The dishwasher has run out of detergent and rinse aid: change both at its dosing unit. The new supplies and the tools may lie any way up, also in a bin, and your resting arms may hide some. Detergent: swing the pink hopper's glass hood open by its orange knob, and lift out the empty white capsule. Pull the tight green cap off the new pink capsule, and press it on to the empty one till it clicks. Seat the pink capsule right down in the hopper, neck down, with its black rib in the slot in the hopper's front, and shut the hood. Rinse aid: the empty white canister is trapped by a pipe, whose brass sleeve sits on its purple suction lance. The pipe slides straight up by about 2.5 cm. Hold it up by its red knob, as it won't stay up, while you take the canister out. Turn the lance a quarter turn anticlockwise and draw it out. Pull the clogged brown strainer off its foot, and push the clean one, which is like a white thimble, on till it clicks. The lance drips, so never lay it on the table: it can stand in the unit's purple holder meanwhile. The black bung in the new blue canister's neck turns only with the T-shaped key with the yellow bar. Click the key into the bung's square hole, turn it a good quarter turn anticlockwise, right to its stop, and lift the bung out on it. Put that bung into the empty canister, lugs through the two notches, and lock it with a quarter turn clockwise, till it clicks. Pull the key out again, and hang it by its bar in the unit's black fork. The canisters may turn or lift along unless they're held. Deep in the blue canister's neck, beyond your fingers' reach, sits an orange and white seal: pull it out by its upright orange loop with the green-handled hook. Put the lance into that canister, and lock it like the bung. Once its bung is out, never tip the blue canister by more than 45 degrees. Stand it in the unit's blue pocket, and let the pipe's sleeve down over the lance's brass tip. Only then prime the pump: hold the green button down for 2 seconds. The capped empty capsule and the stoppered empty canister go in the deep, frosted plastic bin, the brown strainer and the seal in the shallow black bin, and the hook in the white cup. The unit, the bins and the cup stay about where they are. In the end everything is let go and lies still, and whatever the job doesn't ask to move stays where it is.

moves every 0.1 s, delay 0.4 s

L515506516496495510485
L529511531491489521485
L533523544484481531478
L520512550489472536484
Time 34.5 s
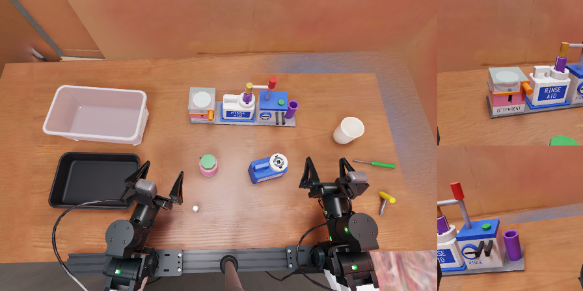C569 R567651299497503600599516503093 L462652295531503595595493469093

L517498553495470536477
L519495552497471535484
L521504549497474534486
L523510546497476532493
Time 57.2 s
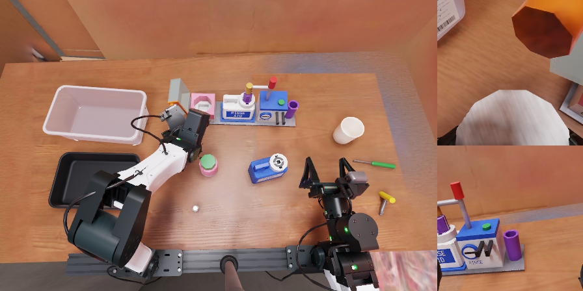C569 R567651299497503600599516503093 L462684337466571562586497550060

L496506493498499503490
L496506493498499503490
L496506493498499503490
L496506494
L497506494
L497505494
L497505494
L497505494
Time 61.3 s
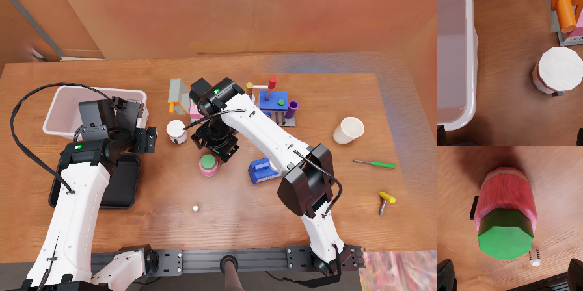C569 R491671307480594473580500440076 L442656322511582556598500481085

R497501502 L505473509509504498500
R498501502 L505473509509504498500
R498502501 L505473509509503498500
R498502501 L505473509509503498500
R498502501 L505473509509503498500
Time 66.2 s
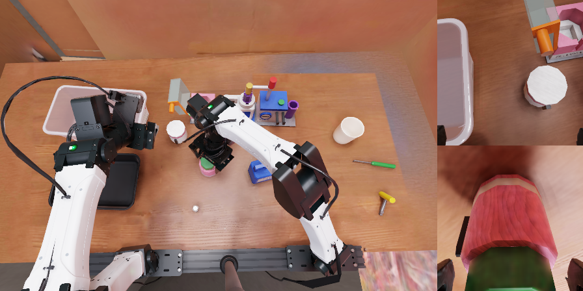C569 R488684305480594472577498437076 L444649325516577562597500476085

R500496500
R500496500
R500496500
R500496500
R500496500
R501490500
R501485500502500502500
R500487500502500502500
R500491500
R500501500
R500508500499500499500
R501508499498500498460
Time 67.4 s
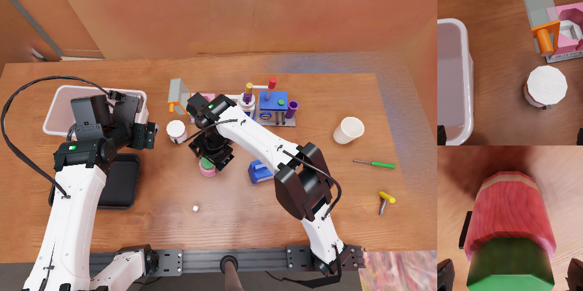C569 R488682305479594474577500437076 L444649325516577562597500476085

R501508499498500498460
R501508499498500498460
R501507499498500499460
R501507499498500499460
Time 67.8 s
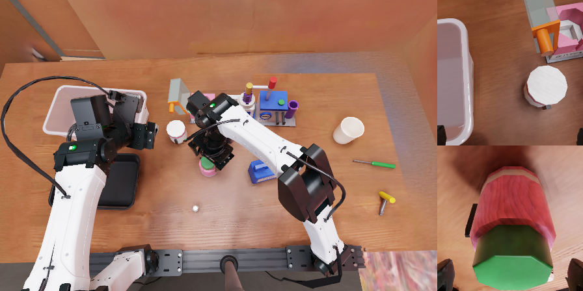C569 R487680305478594475577502437065 L444649325516577562597500476085

R501507499498500498460
R501507499
R501507499
R500507500
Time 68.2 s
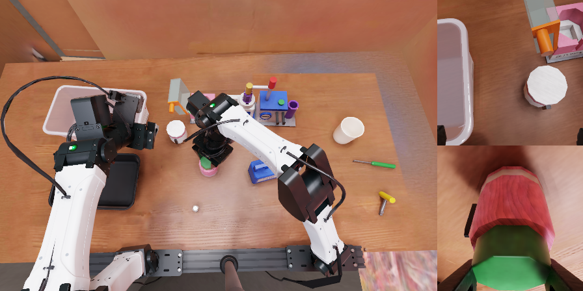C569 R487680305478594475577502437045 L444649325516577562597500476085

R500507500
R500489500500500500490
R500471500501499501490
R502466501507495501490
R501467504514491503490
R505471507524485506490
R508474506532479507490
R511477506536475507490
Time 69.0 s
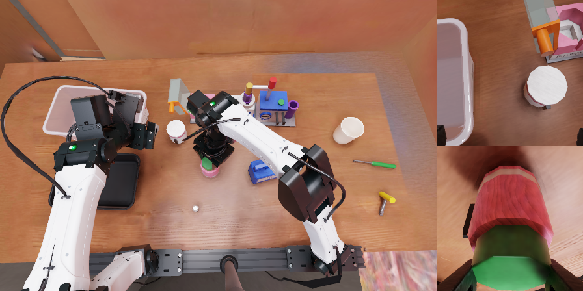C569 R489677304480594474578499437045 L444649325516577562597500476085

R513481506536473505490
R514483507537473504490 L514494493494498487500
R514484507538473504490 L528488486487496473500
R515483505538472503490 L538483483483494462500
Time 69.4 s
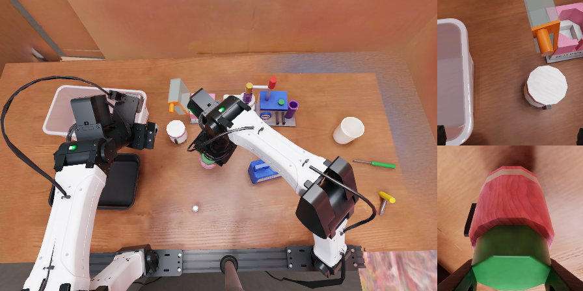C569 R489670306474596495584520451045 L444649325516577562597500476085

R514481505539472502490 L543483484481493456500
R514481505540472502490 L546484483479492454500
R513481505540472502490 L548483482478492452500
R514482505540472501490 L548481481477492451500
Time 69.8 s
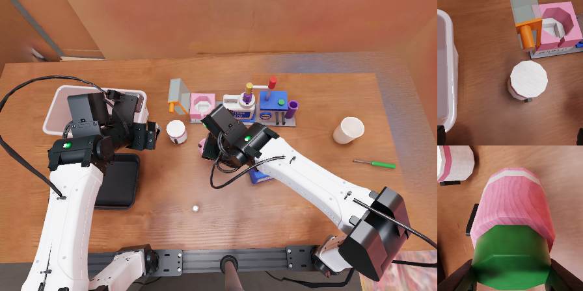C569 R492665308461589525589543486045 L448646321525579556596485477085

R513483505540472502490 L548480479476492451500
R511483502539471502490 L548482478475493452500
R509484499539470502490 L548486475474494454500
R507483497539469502490 L547497481477497466500
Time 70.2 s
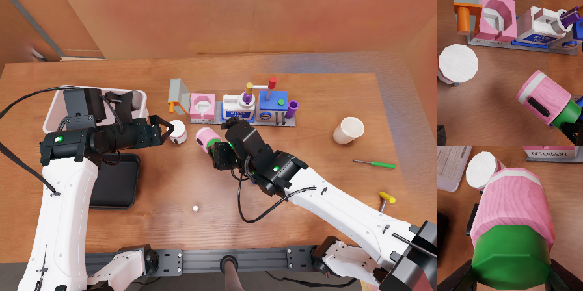C569 R495659310444568547583547530045 L461640317554571546582443491085

R505482495539469503490 L545508488479499476500
R504482492539468503490 L530514491482499486500
R502485491539467503490 L515517490483499492500
R502494490537467502490 L506514491487499496500
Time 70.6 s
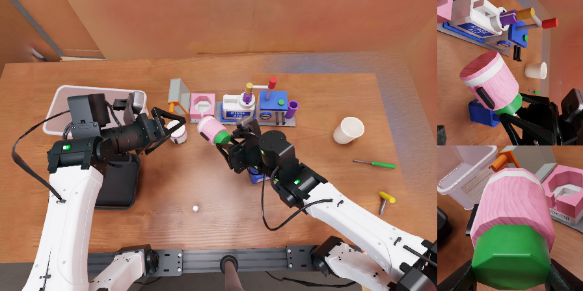C569 R500654314428541556569530566045 L473633314577547543551414505085

R503499488536466501490 L505512493491500497500
R501503486523474500490 L505512493493500498500
R498506486511482498490 L505512493493501498500
R496502490504490499490 L505512492494501499500
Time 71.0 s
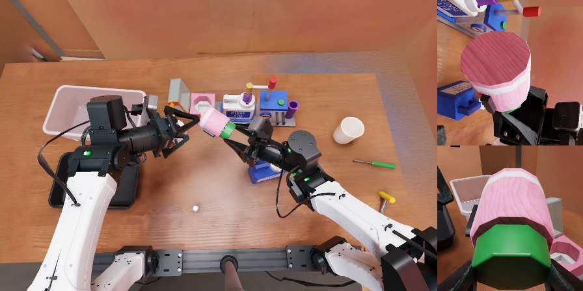C569 R504645316413510547547497588045 L481632314583540539538409514085

R498500496503495499490 L505512492494501499500
R499500500502497500490 L505512492494501499500
L504513492494501499500
R500500502 L504512493495501499500
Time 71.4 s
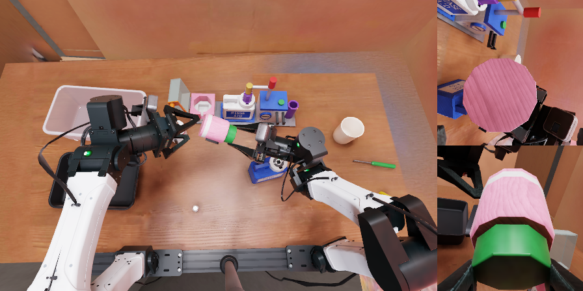C569 R504645313404501528527476593045 L481632314583540539537408516085

R500500503 L504512493495501499500
R500500503 L504513492495501499500
R500500504 L504512492495501499500
R500501504 L504512492495501499500
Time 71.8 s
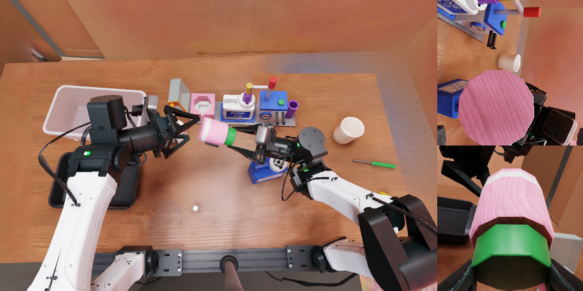C569 R504645312403501525524475594045 L482632314583540539537408516085

R500500504 L504512493495501499500
R500500504 L504512493495501499500
R500501504 L504511492495501499500
R500501504 L504512492495501499500
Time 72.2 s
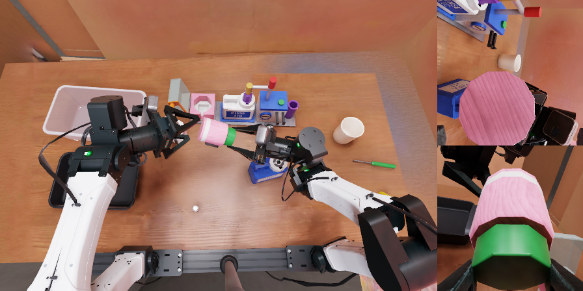C569 R504644312403500525524475594045 L482633314583540539537408516085

R500501504 L504512493495501499500
R500501504 L504512493495501499500
R500501504 L504511493495501499500
R500500504 L504511492495501499500
R500498503 L504512492495501499500
R500496503 L504511492495501499500
R500496502 L504511492495501499500
R500496502 L504511493495501499500
R500496502 L504511493495501499500
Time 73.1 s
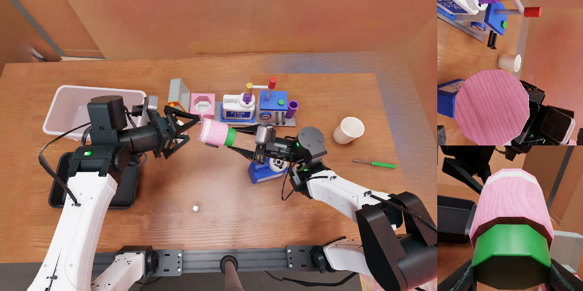C569 R504646312403501524523476594045 L482633314583540539537408516085

R500496502 L504511493495501499500
R500496502 L509519492492503497500
R500496502 L513527492490505496500
R500496502 L516530495490504496500
R499497502 L516532498490502497500
R500498501 L517528499490501499500
L517525500491500500500
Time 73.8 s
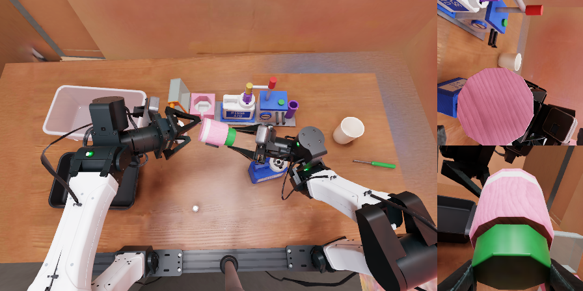C569 R504646312403501524523475594045 L483634313584540538536408517085

L515523502492499501500
L511523503492498501500
L506522502492498502500
L502520500493498502500
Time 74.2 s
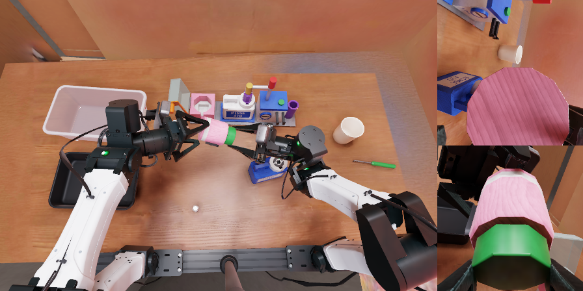C569 R504645313403500524523475594045 L488639313586538533534408518085

L499509503497497502500
L497500506501497502500
L497500506501497502500
L498500505501497501500
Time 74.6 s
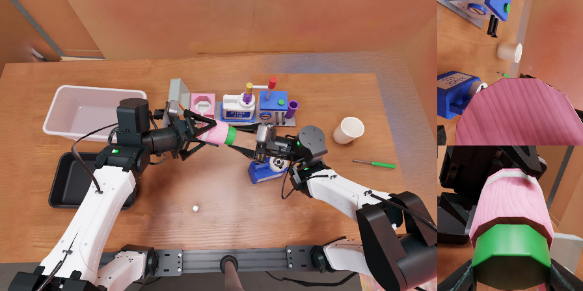C569 R504645313403500524523475594045 L491641314587538532533408519085

L499500504
L499501503
L499503502
L499502502
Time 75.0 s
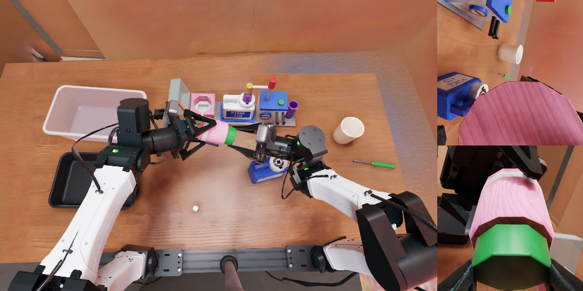C569 R504645313403500524523474594045 L491641315587538533533408519085

L498503502
L498503502
L499503502
L499503502
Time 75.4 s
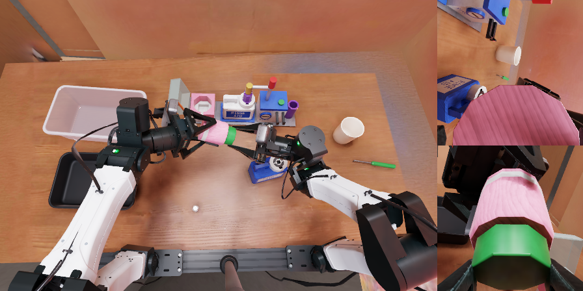C569 R504645313403500524524474594045 L491640315587537533533407518085

L499503502
L499503502
L499503502
L498503502
L499502501
L499502501
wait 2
L499499501
L498497501499500498500
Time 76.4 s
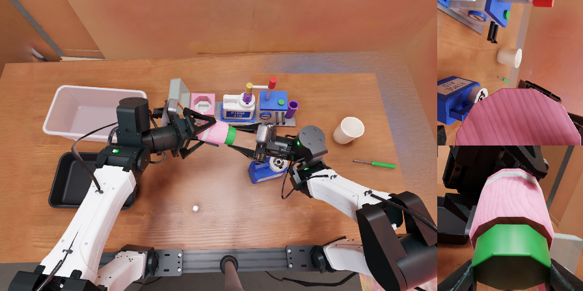C569 R504645313403500524524474594045 L491641316586538534533408519085

L498497501
L500497500
L500497500500500499500
L500497501501500500500
L500498501501500500460
L500498501501500500460
L500498501501500500460
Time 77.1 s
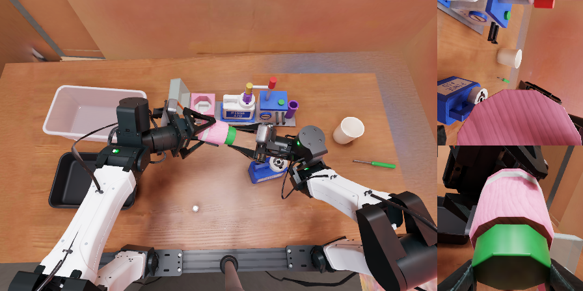C569 R504645313403500524524474594045 L491641316586538535533408520085

L500499500501500500460
L500499500501500500460
L500499500501500500460
hold
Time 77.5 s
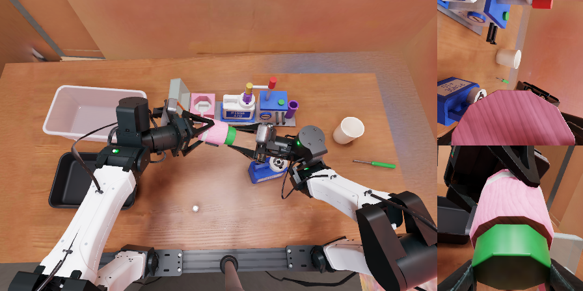C569 R504645313403500524523475594045 L491640316586538535533408519060

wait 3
R500500500500500500514
R500500500500500500513
R500500500500500500512
R500503499
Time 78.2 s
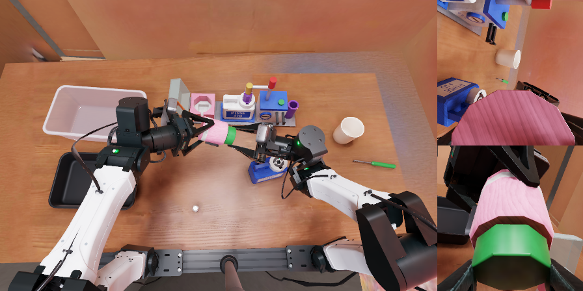C569 R504645313403500524524474594045 L491640316586538535533407519060

R500503499 L501499498
R500503499 L501499498
R500503499 L501499498
R500503499
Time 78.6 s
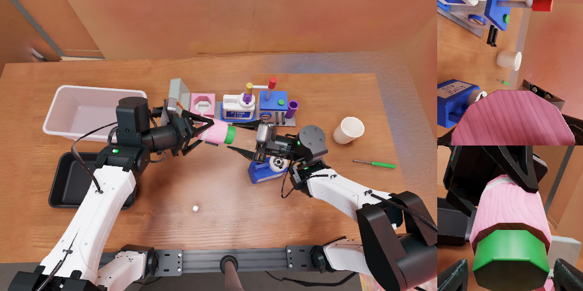C569 R504644313403499524524473593057 L491640317585538536533408519060

R500503499
R500503499
R495502499498501500500
R491500500498502501500
R492500500498502501500
R494500501498502501500
R499501502
R501501501499501501500
R501502501499501501460
R500503500498500500460
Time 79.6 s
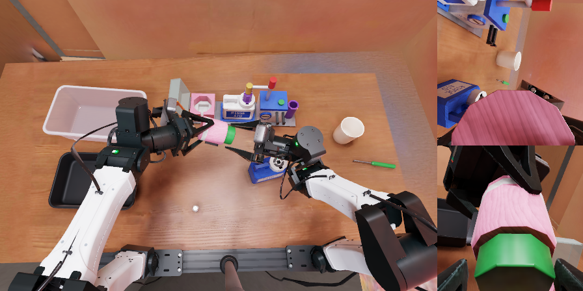C569 R503644313403499525524473593058 L491640316585538536533408519060

R499505499497500500460
R499505499497500500460
R499505500497500500460
R499505499497500500490
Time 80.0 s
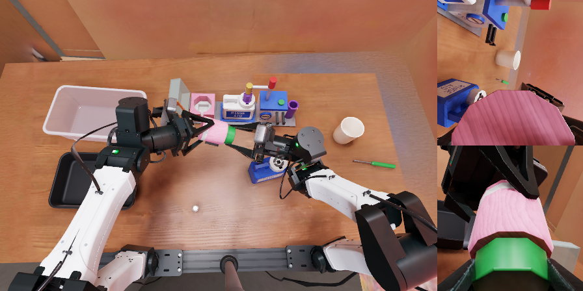C569 R503643313403498525525472593045 L491640316586537536533407518060

R499505500497500500490
R499505500497500500490
R499505500497500500490
R499505499497500500490
R499505499497500500490
R499505500497500500490
R499505500
R499505500
R499505499
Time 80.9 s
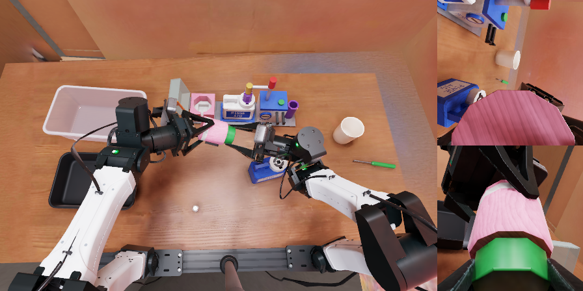C569 R503643313403498525525472593045 L491640316586537536533407518060

R499505499
R499505500
R499505500
R499505500
R499505500
R499505500
R500504500
R500504500
R500503500
R501503500
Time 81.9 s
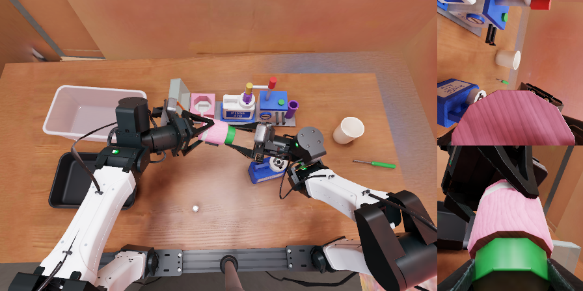C569 R503643313403498525525473593045 L491640316586538536533407518060

R501503500
R500503500
R500503500
R501503500
R501503500
R501503500
R500503500
R500504500
R500503500
R509506499 L491497502
R518509497 L482494503
R526512496 L475490505
R533512501499504499490 L471485511505500501490
R520508497 L483487510507502501490
R509504493 L493490509508503501490
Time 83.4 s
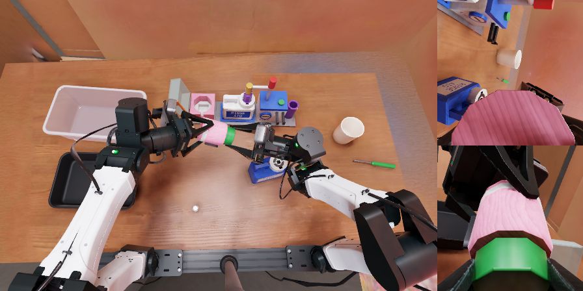C569 R503644312403498523523473594045 L490641315586538534533408521060

R503501493 L498494506506502501490
R503500494 L498495506504501501490
R503500495 L498496506503500501490
R503500495 L497496506503500501490
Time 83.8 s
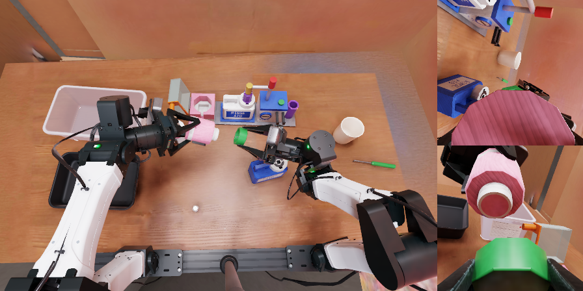C569 R511647313404499528527475593045 L483638316586538535532408523060

R503500496 L497496506
R502500496 L497496507
R503500496 L497496507
R503500496 L497496507
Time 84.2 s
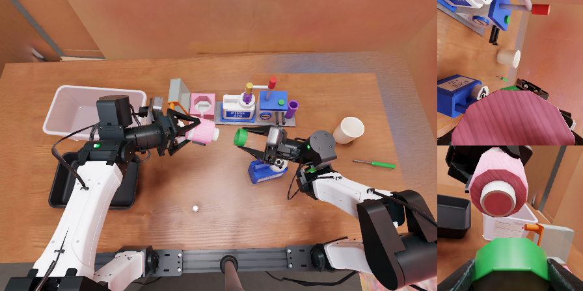C569 R511647313404499527526474593045 L483638316586538534532408521060

R502500496 L497496507
R502500496 L497497507
R503500496 L498498505
R503500496 L499499503
R503500496 L499499503
R503500496 L499499503
R502500496 L499499503
R502499496 L499499503
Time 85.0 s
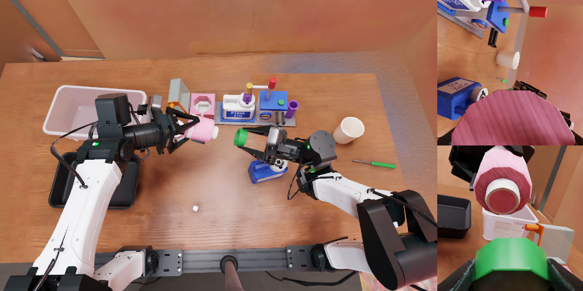C569 R511647313404499527526474593045 L482637317586537535532407519060

R501498497 L499499502
R501497498 L499499502
R501497498
R501497498
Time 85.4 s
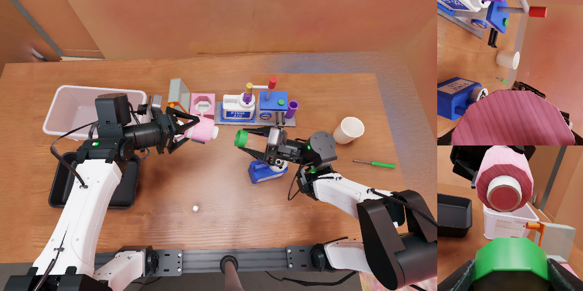C569 R511648312404499527526475593045 L482637317586537535532407519060

R501497498
R501497498
R501497498
R501497499
R501496499
R500497499
R500497499
R500497499
R500497499
R500497499 L500509516499496513490
R500498499 L501518531499493525490
L500526545501489536490
L498531548501487542490
L493533550501485545490
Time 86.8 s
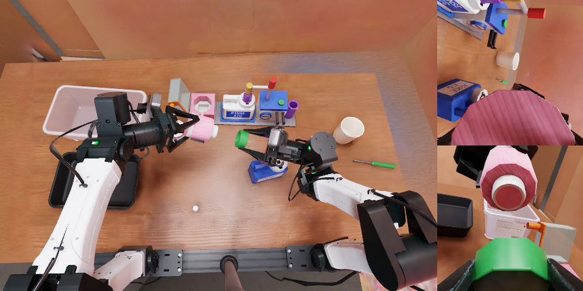C569 R512647312404499526526475593045 L482637318585538535533408520060

L489532552502484546490
L486531552503484546490
L484530552503483547490
L483528551503483547490
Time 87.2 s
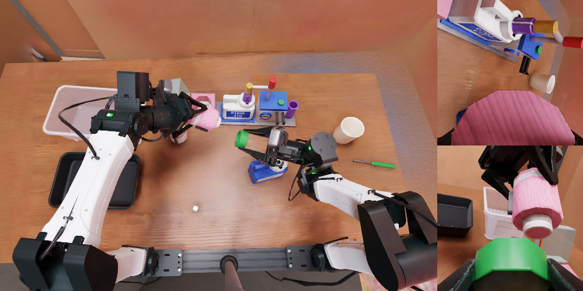C569 R512647312404499526526475593045 L485643330567564538559423525060

L483525551503483548490
L482523546504484544490
L482520542506485539490
L482520527506487528490
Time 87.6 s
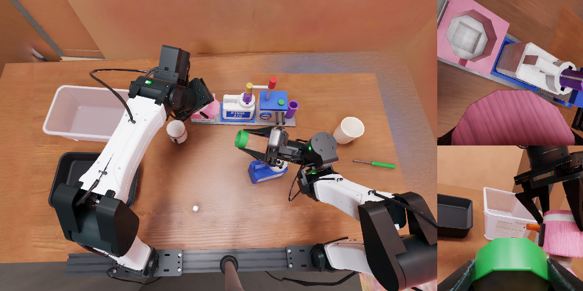C569 R512647312404499526526474593045 L486653345531586541583455533060

L484520516507490519490
L486510507506493512490
L489506501504494509490
L491506496501495508490
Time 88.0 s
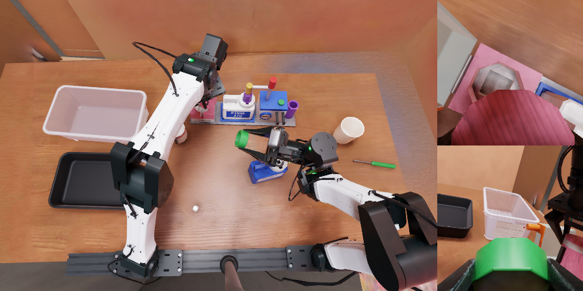C569 R512647312404499526526474593045 L485663358492591540591490540060

L493505497501496506490
L493505497501496506490
L494506496501496506490
L494506496501496506490
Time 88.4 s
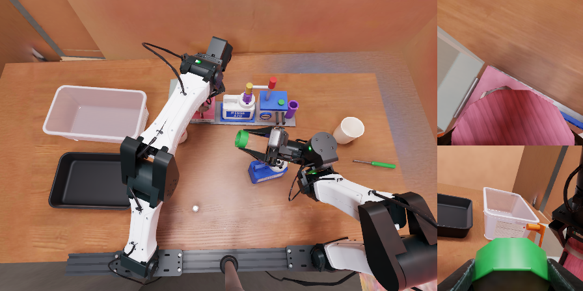C569 R512647312404499526526474593045 L483666362483588544590496543060

L494506496501496506490
L494505497501496506490
L494505496501497506490
L495503497501497505490
L495503497501497505490
L495501498501497504490
L495501498501498504490
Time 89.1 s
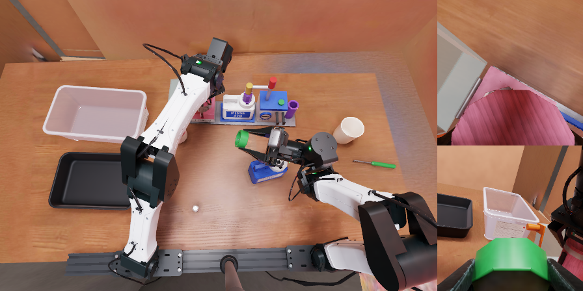C569 R512647312404499526526474593045 L483666362482588544590497544060

L495501498501498504490
L496501498501498504490
L495501498501498504490
L495501498501498504490
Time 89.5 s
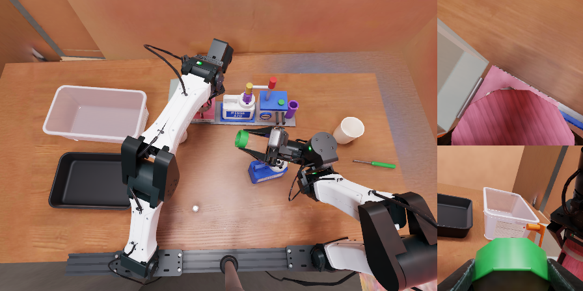C569 R512647312404499526526474593045 L483667362481588543589497545060

L495501498501498504490
L495501498501498504490
L496501498501498504490
L497499498501498504490
L498498499501499502490
L498498499
L498498499
L498498499
L498502500
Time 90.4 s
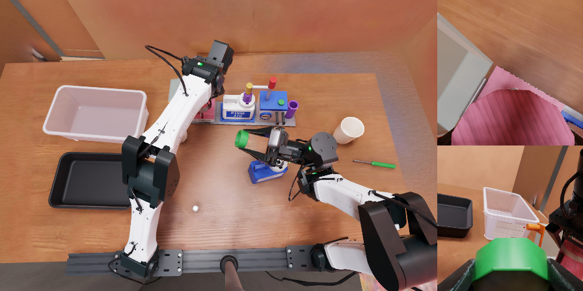C569 R512647312404499526526474593045 L482668361479588543589499546060

L498505500500498502490
L498508499
L498510500499498502490
L498510499
L499508499
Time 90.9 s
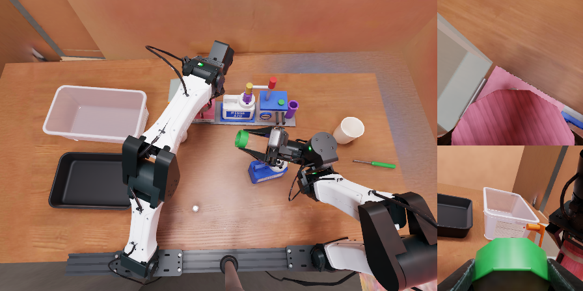C569 R512647312404499526526474593045 L482668361479587543589499546060

L500509500498500501490
L501510500
L501510500
L500509500
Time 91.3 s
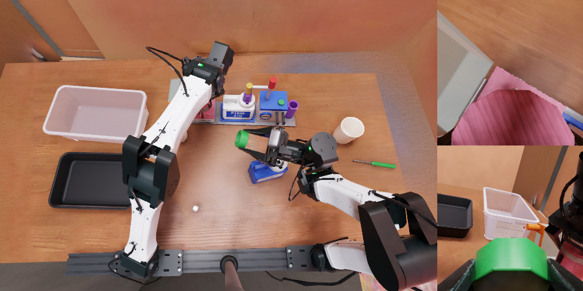C569 R512647312404499526526474593045 L482668361478587543589499546060

L500507500
L501507500
L501507500
L500507500
L500507500
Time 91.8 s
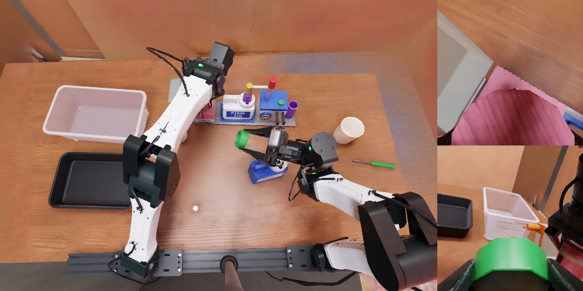C569 R512647312404499526526474593045 L482669361478588543589500546060

L501507500
L501507500
L500507500
L500507500
L501507500
L501507500
L500507500
L501507500
L500507500
L501507500
L500507500
L500507500
L501507500
L501507500
L500507500
L500507500
L501507500
L501507500
L501511500497500501490
L501515500497499501490
L501513500
L501508500
L501500500
L501496500501500500490
L501496501
L501496501
